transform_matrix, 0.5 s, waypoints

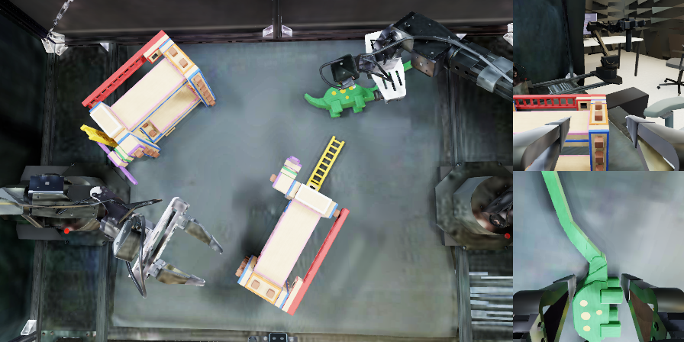R 274 -223 66, -11 -2 -99, -97 -21 11, 49. L -105 124 253, -49 -87 -9, -87 49 -1, 53. Camera -6 5 862, 10 6 -99, 0 -100 -6
right matrix: 0.207 -0.973 -0.106 0.274 -0.978 -0.207 -0.015 -0.223 -0.007 0.106 -0.994 0.066; gripper: 0.049
left matrix: -0.057 -0.869 -0.491 -0.105 -0.076 0.494 -0.866 0.124 0.996 -0.012 -0.094 0.253; gripper: 0.053

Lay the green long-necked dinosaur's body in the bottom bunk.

right matrix: 0.222 -0.969 -0.105 0.271 -0.975 -0.221 -0.026 -0.226 0.002 0.109 -0.994 0.021
left matrix: -0.059 -0.870 -0.490 -0.105 -0.077 0.494 -0.866 0.124 0.995 -0.013 -0.096 0.253; gripper: 0.054
